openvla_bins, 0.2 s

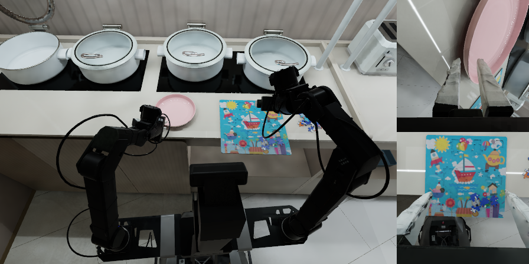R 254 -98 739, 0 -14 99, 100 2 0, 99. L -148 -31 943, 23 -18 96, 23 -94 -24, 21. Camera 809, 0 -55 -84

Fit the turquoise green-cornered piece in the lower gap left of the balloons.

128 128 128 128 128 128 255 125 130 118 128 128 128 56
